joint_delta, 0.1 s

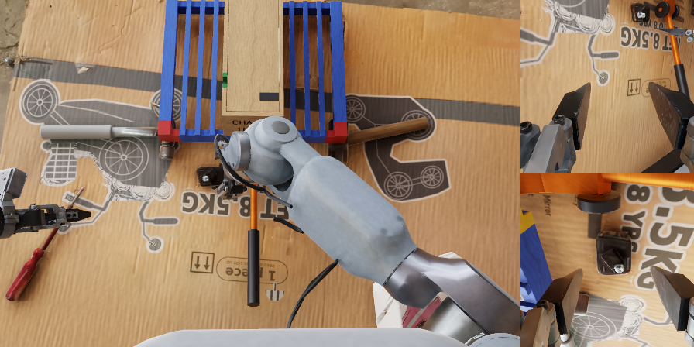R joints -43 83 -20 71 139 31 55, 402 88 62, 12 33 -93, -99 -3 -14, 59. L joints 9 -7 77 -94 -103 23 22, 301 316 188, 20 -58 -79, -2 -81 59, 49. Camera 107 12 1219, 25 0 -97, -1 -100 0

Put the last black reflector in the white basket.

R505495489500515504493501 L500500500500500500500499
